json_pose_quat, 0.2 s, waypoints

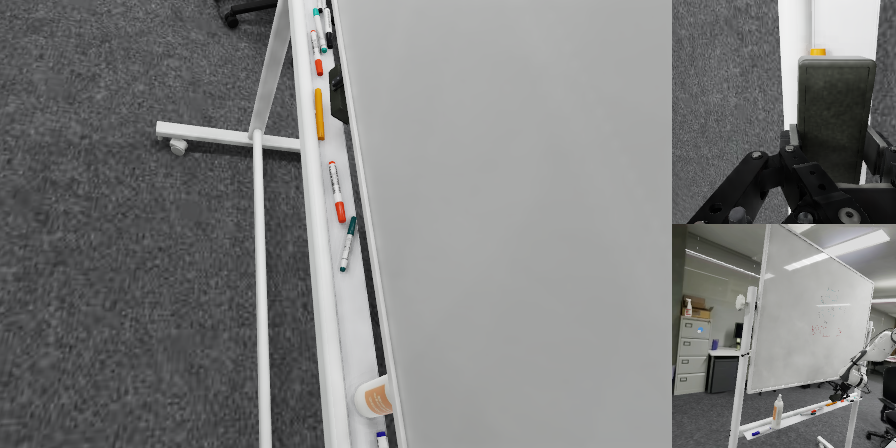R 551 -121 98, 45 -2 -89, -89 5 -45, 49. Camera 838 514 708, -32 -45 -84, -95 10 31
{"arm": {"position": [0.551, -0.121, 0.098], "rotation": [0.158, -0.670, 0.706, -0.167], "gripper": 0.049}}

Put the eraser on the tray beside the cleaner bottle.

{"arm": {"position": [0.548, -0.081, 0.099], "rotation": [0.154, -0.673, 0.705, -0.163], "gripper": 0.009}}
